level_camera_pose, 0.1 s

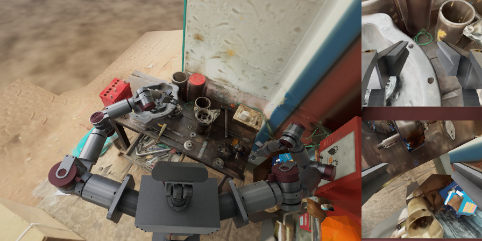R 484 1066 489, -1 95 30, 78 -18 60, 82. L -15 976 829, 46 74 49, 71 3 -70, 42. Camera 1208, 2 83 56, 100 -2 0
R621767372499595530578482560082 L496744457546574549571503430042

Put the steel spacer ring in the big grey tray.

R621766373499595530578482560082 L513747442556572541557502418042
